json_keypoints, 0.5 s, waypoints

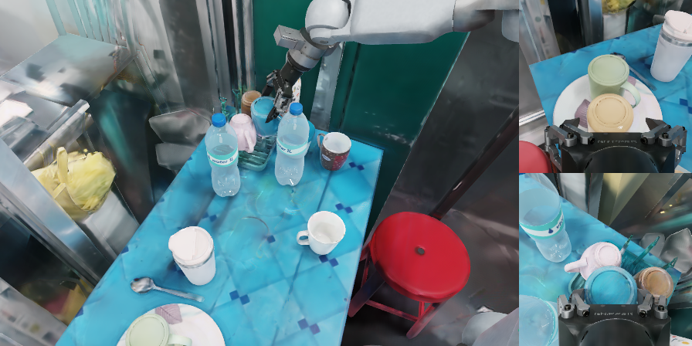R 699 -281 171, 34 31 -89, 82 -56 12, 76. L 368 281 91, 68 -10 -73, -12 -99 3, 102. Camera 209 239 780, 44 -45 -78, -71 -70 0
{"right": {"points": [657.6, -317.4, 277.1, 659.9, -253.7, 164.7, 738.0, -307.6, 176.4]}, "left": {"points": [286.8, 293.2, 178.6, 360.4, 220.2, 92.8, 375.3, 341.0, 89.2]}}

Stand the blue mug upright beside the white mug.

{"right": {"points": [653.2, -329.3, 393.2, 671.1, -245.3, 305.0, 713.8, -278.9, 298.6]}, "left": {"points": [320.1, 268.9, 259.7, 392.7, 171.5, 201.7, 384.7, 277.2, 141.9]}}
